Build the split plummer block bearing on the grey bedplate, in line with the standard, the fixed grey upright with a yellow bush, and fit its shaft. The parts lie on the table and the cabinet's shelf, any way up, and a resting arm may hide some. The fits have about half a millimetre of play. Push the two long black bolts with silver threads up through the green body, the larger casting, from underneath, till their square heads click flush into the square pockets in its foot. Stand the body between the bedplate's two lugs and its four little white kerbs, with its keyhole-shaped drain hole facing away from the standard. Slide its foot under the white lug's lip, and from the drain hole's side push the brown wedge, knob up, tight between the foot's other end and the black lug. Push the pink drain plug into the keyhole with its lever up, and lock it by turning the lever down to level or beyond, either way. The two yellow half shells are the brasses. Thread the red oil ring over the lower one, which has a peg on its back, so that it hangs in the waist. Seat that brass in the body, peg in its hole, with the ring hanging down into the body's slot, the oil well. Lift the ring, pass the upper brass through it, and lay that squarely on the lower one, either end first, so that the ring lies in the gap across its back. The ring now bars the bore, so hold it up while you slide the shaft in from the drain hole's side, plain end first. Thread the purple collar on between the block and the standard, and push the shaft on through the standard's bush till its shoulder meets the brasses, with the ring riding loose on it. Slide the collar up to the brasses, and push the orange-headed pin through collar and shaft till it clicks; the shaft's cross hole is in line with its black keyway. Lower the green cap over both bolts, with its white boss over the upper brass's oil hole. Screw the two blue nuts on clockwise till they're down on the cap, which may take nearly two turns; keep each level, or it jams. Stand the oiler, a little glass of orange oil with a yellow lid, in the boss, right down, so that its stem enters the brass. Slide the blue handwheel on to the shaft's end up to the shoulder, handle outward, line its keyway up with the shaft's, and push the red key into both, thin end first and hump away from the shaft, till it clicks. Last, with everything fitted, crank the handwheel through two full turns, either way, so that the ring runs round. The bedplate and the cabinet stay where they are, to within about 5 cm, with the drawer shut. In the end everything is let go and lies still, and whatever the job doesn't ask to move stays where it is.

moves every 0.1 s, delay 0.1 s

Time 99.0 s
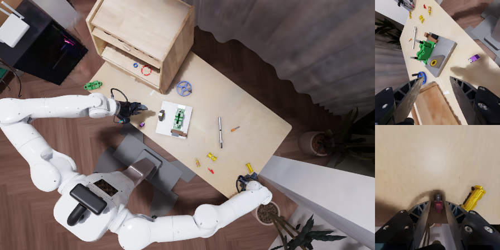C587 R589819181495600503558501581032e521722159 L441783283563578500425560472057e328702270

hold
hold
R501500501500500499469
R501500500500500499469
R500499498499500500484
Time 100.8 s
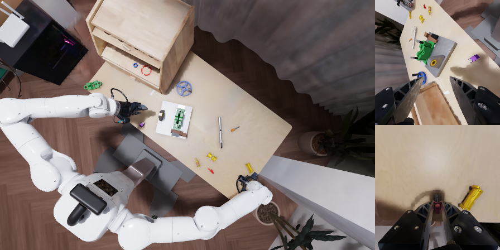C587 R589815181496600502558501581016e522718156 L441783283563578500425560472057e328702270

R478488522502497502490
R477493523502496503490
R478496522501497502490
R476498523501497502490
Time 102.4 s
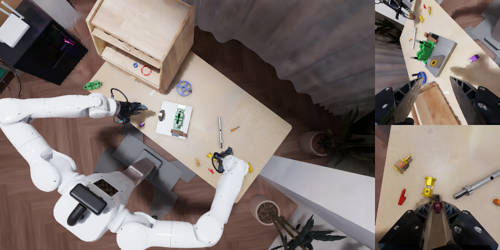C587 R549810220483598506543502590016e522707156 L441783283563578500425560472057e328702270

R472498527501496503490
R472499526501497502490
R472499526501497503490
R471499527501496503490
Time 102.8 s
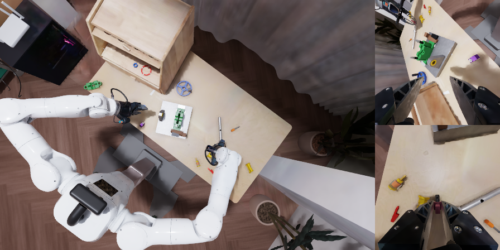C587 R536809232479598507538502593016e522707163 L441783283563578500425560472057e328702270

R472499526501496502490
R471499526501496503490
R472499526501496503490
R473499526501497502490
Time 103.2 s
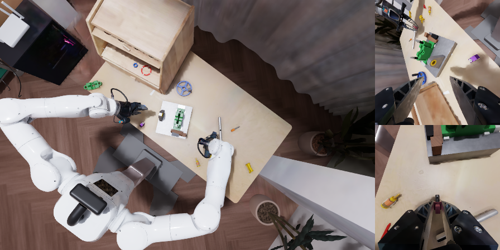C587 R527809241476597507533501594016e521708169 L441783283563578500425560472057e328702270

R473499526501497502490
R472499526502496503490
R472499526502496503490
R473499525501497502490
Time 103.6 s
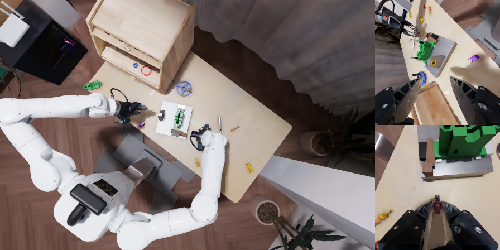C587 R514808253472596507528501596016e518709178 L441783283563578500425560472057e328702270

R475499524501497502490
R483499516
R486500512500499502490
R486500512500499502490
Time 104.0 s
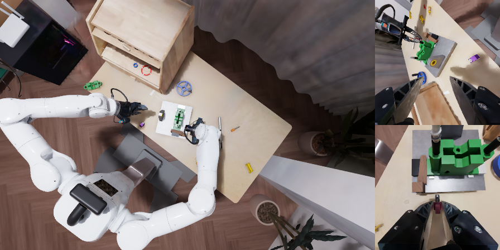C587 R509808259471595507526500597016e516710183 L441783283563578500425560472057e328702270

R486500513501498501490
R489500510
R491500508500499501490
R492499507
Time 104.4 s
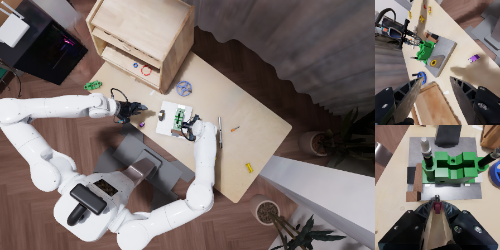C587 R504808263470595507524500597016e515711186 L441783283563578500425560472057e328702270

R493499506
R493500506501499501490
R492500506
R493500506
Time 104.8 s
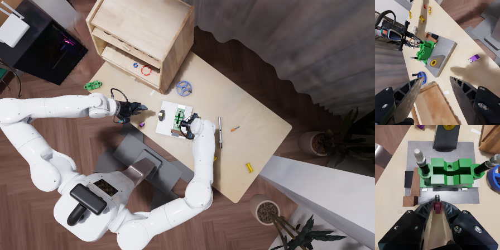C587 R502808265469595508523500597016e514711188 L441783283563578500425560472057e328702270

R495500504
R497500502
R498500501
R498500501
R498500501
R498500501
R498500501
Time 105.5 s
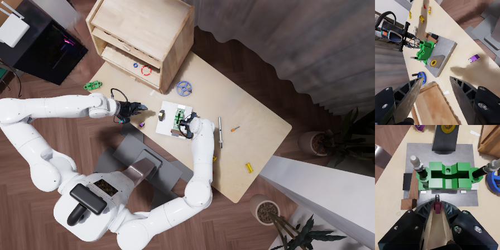C587 R501808266469595508523499597016e514711189 L441783283563578500425560472057e328702270

hold
hold
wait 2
R496500501499500499490
R493500503499501497490
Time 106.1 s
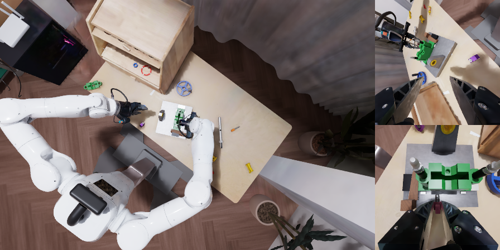C587 R500808266470595507524500597016e513711189 L441783283563578500425560472057e328702270

R490500503
R491500501
R495500500
R495499501
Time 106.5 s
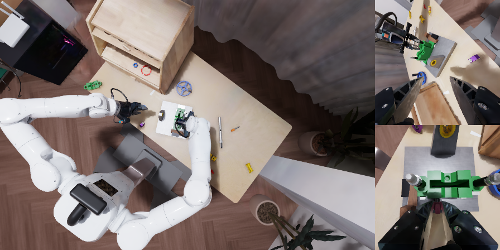C587 R497808267471595507524500597016e513711190 L441783283563578500425560472057e328702270

R494499502
R495499501
R495499501
R495499501
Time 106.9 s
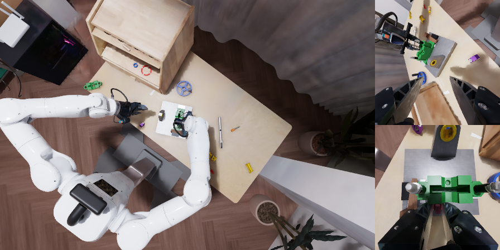C587 R495808267471595507524500597016e511711193 L441783283563578500425560472057e328702270

R496499501492500501490
R498500500484499503490
R498500501482499505490
R498500501482500505490
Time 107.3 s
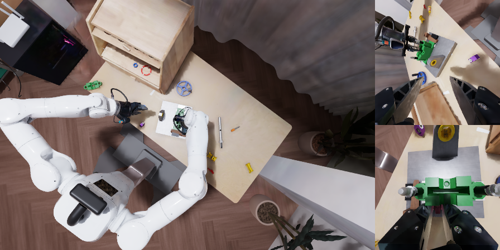C587 R495808267467593486522522595016e504714201 L441783283563578500425560472057e328702270

R498500501490501502490
hold
R498500500
R498500500
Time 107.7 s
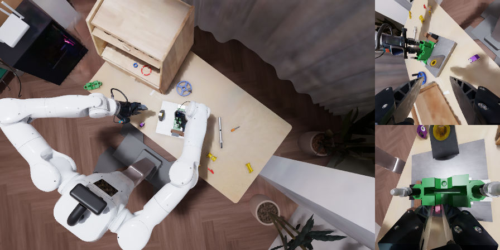C587 R495808267466592481523527593016e498718207 L441783283563578500425560472057e328702270

R498500501
R498500501
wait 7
R498500500500499501514
R498500500500499501511
R500500500500500500508
R503500499
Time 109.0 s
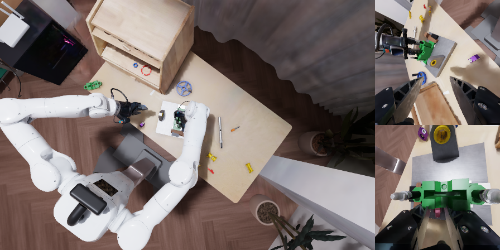C587 R494808268465592481522527594026e498718208 L441783283563578500425560472057e328702270

R503500499
R503500499
R503500499
R502500499
hold
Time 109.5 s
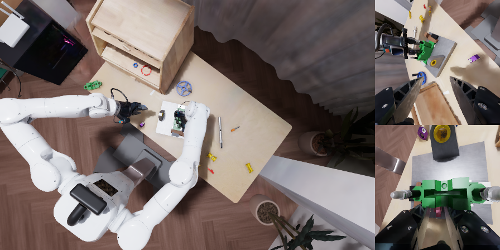C587 R494808267465592481522527593026e500716206 L441783283563578500425560472057e328702270

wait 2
R502495501507500498500
R503492502515500497500
R501488500517499497500
R498488500517499497500
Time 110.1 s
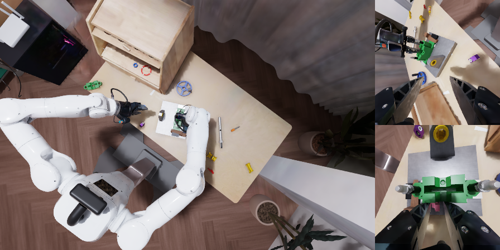C587 R496806268470595498524510597026e508711197 L441783283563578500425560472057e328702270

R498488501517499497500
R499489501517499496500
R499493505510499498500
R499497509504499500500
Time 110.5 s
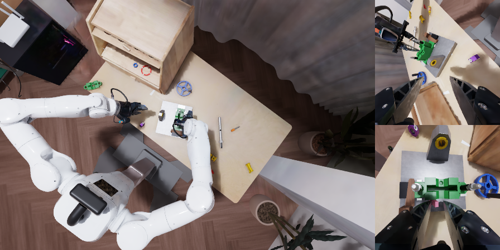C587 R497802270474595519523487596026e515707186 L441783283563578500425560472057e328702270

R501501512
R500505509
R500505508
R500503505
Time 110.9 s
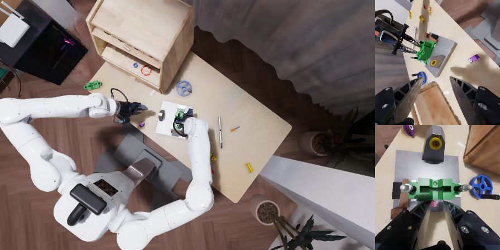C587 R498803274475595521523485596026e514708187 L441783283563578500425560472057e328702270

R499504503
R499506503
R499507504
R499506504
